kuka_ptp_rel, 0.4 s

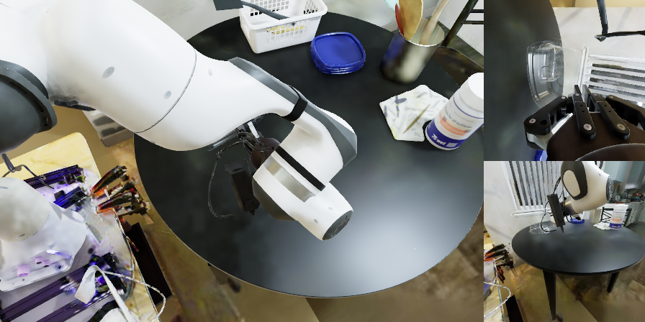R joints -29 31 -3 -111 56 84 -64, 497 -49 177, -1 96 -29, -8 29 95, 11. Camera 279 -439 780, 25 43 -86, 86 -51 -1

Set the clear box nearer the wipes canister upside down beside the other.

PTP_REL {A1 -1.35, A2 4.29, A3 0.83, A4 1.94, A5 1.17, A6 -2.26, A7 -0.14}
GRIP(0.0)
